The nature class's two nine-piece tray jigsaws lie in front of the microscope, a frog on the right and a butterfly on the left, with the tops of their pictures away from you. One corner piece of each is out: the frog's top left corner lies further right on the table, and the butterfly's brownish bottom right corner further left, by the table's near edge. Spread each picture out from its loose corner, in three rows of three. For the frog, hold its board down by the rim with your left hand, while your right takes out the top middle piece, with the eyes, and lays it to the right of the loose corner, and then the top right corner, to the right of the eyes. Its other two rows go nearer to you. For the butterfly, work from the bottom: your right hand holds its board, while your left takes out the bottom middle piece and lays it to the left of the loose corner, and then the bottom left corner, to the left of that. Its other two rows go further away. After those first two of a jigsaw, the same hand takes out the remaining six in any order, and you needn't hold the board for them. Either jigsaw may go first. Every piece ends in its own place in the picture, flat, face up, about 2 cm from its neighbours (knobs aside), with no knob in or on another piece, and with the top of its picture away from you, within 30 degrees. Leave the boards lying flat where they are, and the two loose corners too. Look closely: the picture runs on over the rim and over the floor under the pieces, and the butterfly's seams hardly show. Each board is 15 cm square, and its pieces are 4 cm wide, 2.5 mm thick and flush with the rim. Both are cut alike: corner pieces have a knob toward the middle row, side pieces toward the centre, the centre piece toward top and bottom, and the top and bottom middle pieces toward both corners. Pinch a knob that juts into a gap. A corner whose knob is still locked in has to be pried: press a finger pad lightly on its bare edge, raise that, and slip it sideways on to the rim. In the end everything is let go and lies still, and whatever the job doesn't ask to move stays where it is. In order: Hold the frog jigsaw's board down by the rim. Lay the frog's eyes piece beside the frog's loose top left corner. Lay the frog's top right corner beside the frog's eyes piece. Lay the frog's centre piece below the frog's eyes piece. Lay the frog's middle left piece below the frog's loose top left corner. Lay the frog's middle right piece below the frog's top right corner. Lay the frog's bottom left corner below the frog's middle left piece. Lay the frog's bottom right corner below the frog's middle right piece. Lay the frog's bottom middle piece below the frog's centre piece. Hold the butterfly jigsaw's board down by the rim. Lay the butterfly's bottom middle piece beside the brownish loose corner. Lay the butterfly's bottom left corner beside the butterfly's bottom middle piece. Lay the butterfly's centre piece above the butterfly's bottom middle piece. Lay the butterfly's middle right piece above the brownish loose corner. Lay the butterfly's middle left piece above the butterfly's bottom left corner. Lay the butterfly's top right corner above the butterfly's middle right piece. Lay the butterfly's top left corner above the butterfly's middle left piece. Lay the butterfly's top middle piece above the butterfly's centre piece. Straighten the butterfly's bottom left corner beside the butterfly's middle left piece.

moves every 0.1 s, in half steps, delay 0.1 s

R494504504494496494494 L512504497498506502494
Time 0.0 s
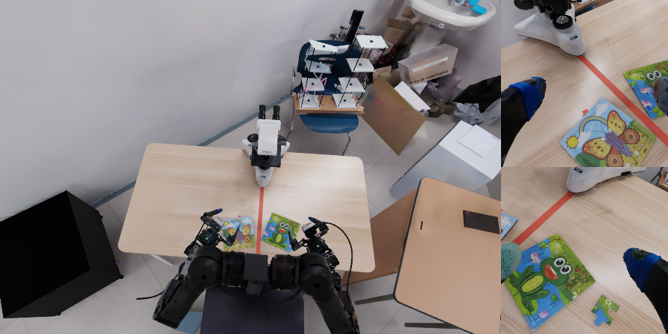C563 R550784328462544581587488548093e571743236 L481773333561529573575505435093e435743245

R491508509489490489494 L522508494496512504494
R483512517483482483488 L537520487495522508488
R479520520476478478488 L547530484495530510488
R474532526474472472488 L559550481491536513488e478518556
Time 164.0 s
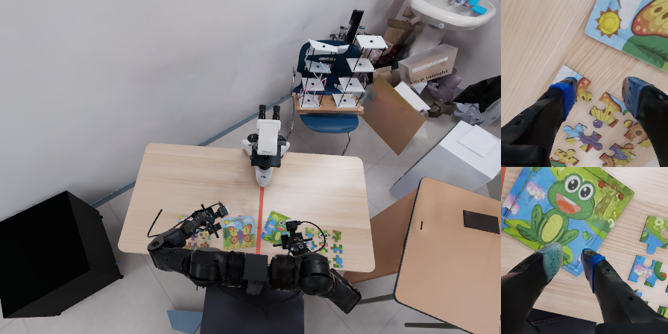C563 R542808321493587549599499516020e579748255 L463816338519596521555508417039e423741290

L623470456499430484500
L594482465499444486500
L572488474499458488500
L533496485498478496500
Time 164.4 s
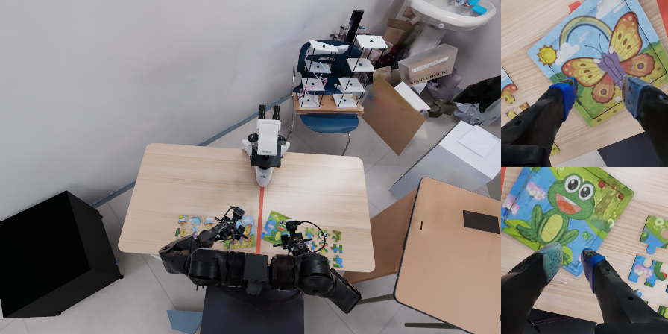C563 R542808321493587549599499516020e579748255 L485810331516594530587501450039e430750288

L512500493e511512491
Le505506490
hold
hold
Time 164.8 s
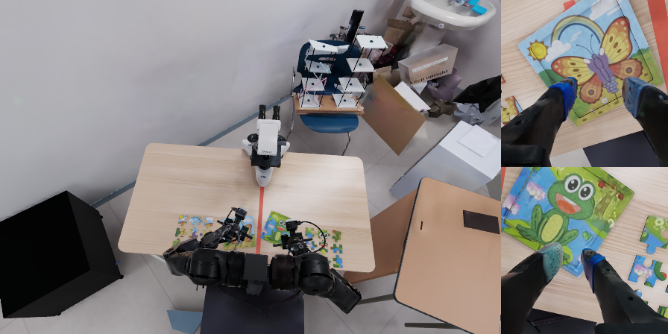C563 R542808321493587549599499516020e579748255 L487810330515594530590500456039e432752287

hold
hold
L482502497500498500494
L465502495498496500494
L439506493496492502488
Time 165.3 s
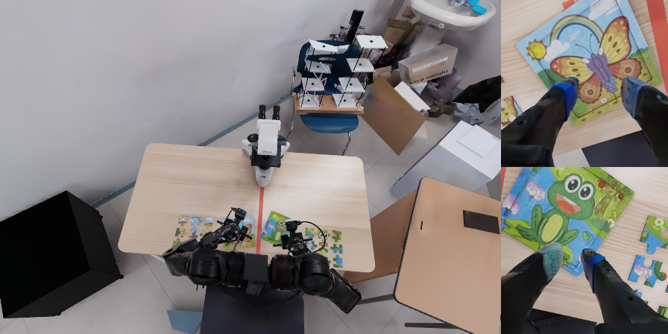C563 R542808321493587549599499516020e579748255 L485810329515594529590499457034e431751285

L425506494496490502488
L405512489496490504490e462464455
L395516488494488502495e462458455
L382524483492484503500
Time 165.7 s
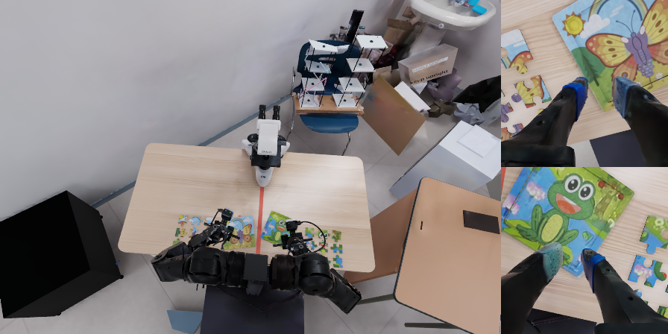C563 R542808321493587549599499516020e579748255 L471812328513595528593498462021e424745280

L369526486492484507500
L366530484492484507500
L366532484492484507500
L372534484492486507500
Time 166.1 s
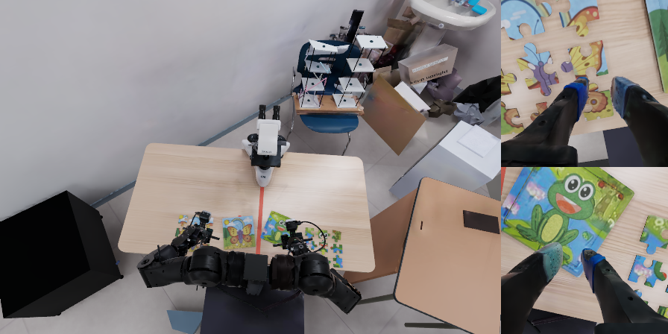C563 R542808321493587549599499516020e579748255 L444818325509597524596498473020e418735275

L379532485492486507500
L395528488494486504500
L405526489496488504500
L427520492496490502500
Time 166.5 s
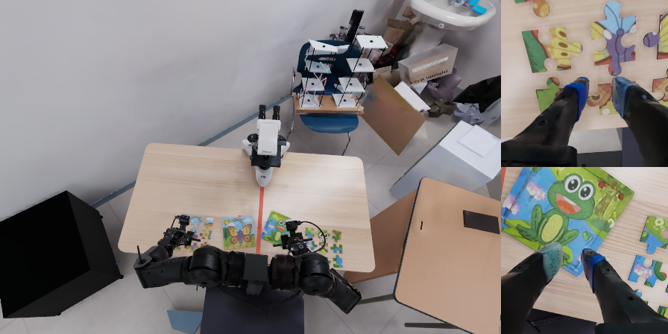C563 R542808321493587549599499516020e579748255 L423824322505598521598499481020e417733275

L444514496496492502500
L474510502
L488510503
L500508502
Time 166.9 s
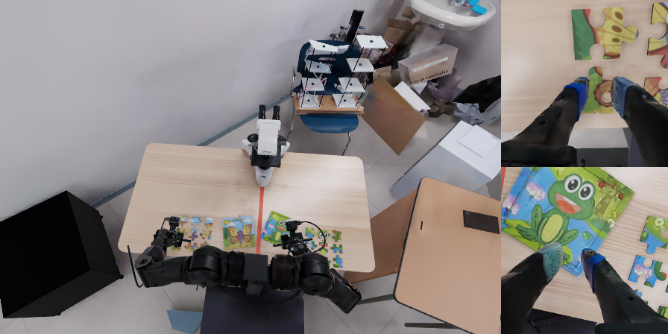C563 R542808321493587549599499516020e579748255 L416826322503598519599500485020e417734275

L500502502
hold
hold
L496502504
L492506507502498502500
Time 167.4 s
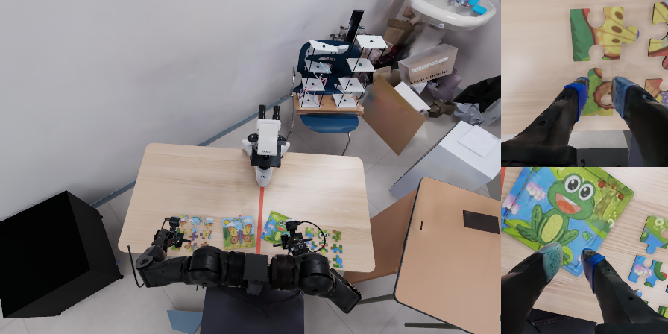C563 R542808321493587549599499516020e579748255 L416827322503598519599500485020e418735276

L494508504
L498510500
L498510500
L500510500
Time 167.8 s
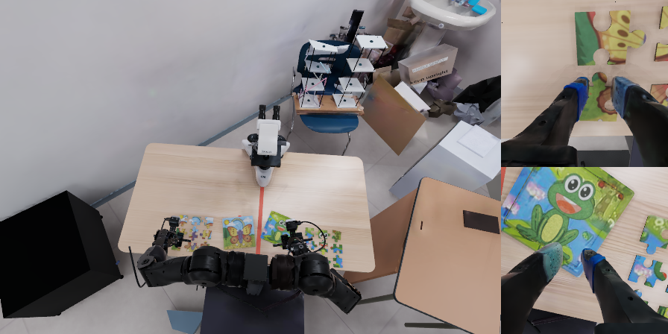C563 R542808321493587549599499516020e579748255 L415828322502598520599501486020e419737276

L500506502
hold
hold
hold
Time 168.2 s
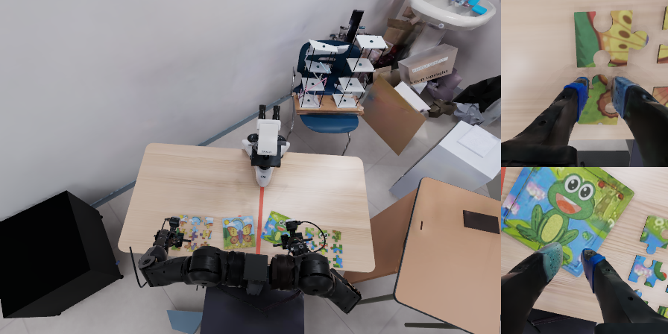C563 R542808321493587549599499516020e579748255 L415829323502598520599501486020e419738276

hold
hold
L500504500
hold
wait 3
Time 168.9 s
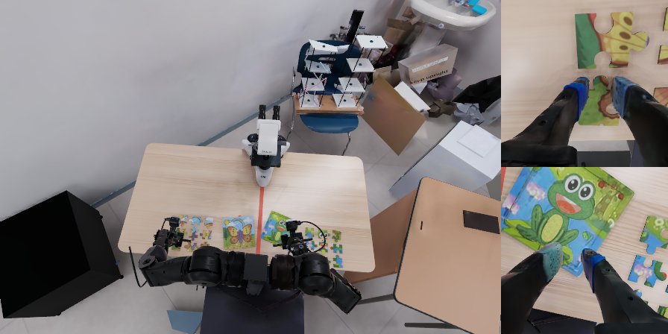C563 R542808321493587549599499516020e579748255 L415829323503598520599500485020e419738276

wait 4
L502502498500500500494
L502502498500500500494
L500502498498498500490
L498502498498498500491
L498502498500498500493
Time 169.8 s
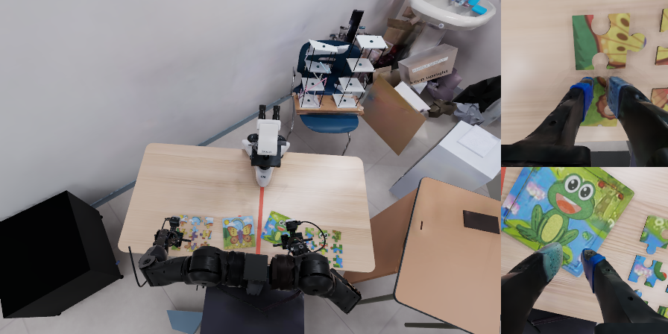C563 R542808321493587549599499516020e579748255 L415829323503598520599500485011e419738276

L498502498500498500495
L500502498500500500495
L510498503500502498504
L523496506502504496500
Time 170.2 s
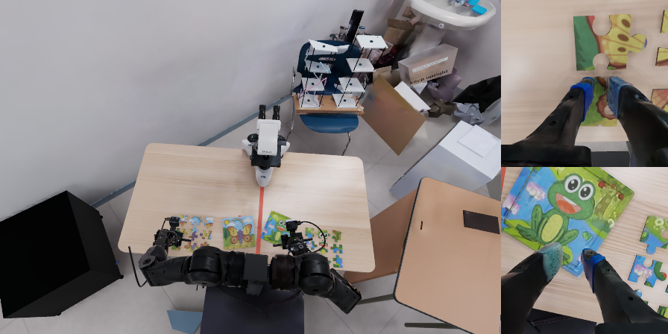C563 R542808321493587549599499516020e579748255 L415829323503598520599500485011e419738276

L520490504
L510486503
L500478496500496500500
L492470495498492502500
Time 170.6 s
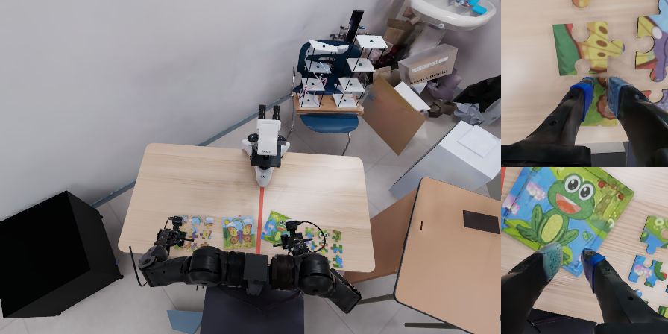C563 R542808321493587549599499516020e579748255 L419828324506598521599497484011e419737276

L491484493498492504500
L495498492498492502500
L500508494
L500510500
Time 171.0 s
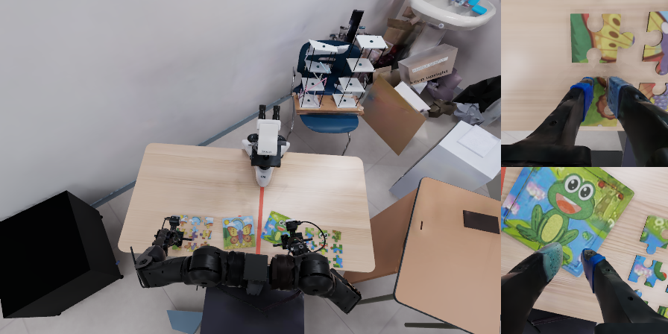C563 R542808321493587549599499516020e579748255 L417826322502598520600500490011e417735275

L500510500
L500504502
hold
hold
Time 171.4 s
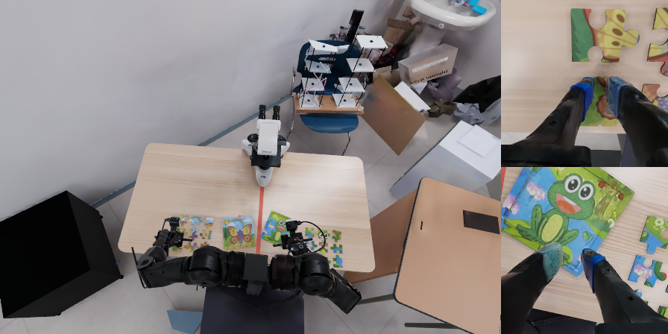C563 R542808321493587549599499516020e579748255 L416827322502598520600500491011e418736275

hold
hold
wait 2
L500504502
L500508500
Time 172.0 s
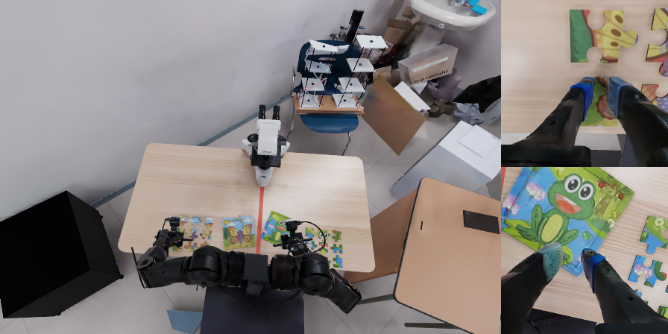C563 R542808321493587549599499516020e579748255 L416827322502598520600500490011e418736275

L502506500500498500514
L502502500500500500509
L500486500
L500476500
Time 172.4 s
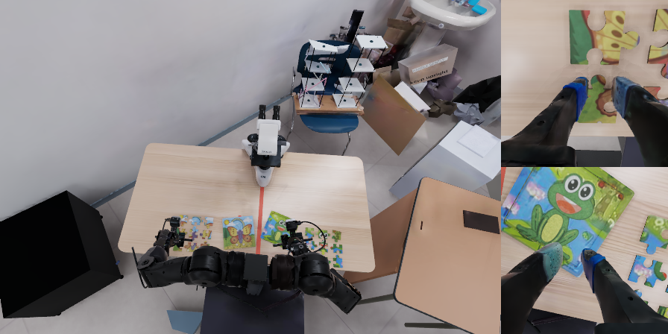C563 R542808321493587549599499516020e579748255 L417828322502598520600499490021e418736275

L518476503502502500500
L540480503502504500500
L573478504502510498520
L593474507504514498520
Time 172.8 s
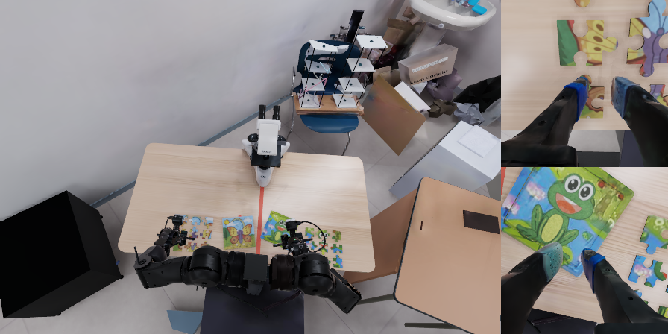C563 R542808321493587549599499516020e579748255 L424823324503598521599500488029e417733275

L611468510506518498510
L625466508506520496500
L637466512508520493500
L646464517510520493500
